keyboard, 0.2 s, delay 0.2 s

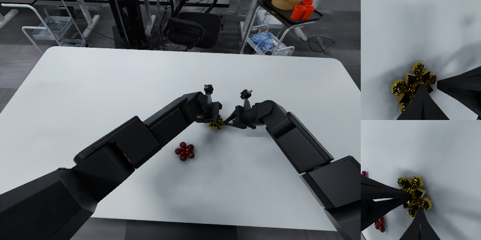R 191 550 311, -58 79 21, 81 58 7, 0. L 152 553 325, 62 78 7, 77 -58 -28, 0. Base. Camera 576, 1 86 50, 100 -1 0

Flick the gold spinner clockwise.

R> f1
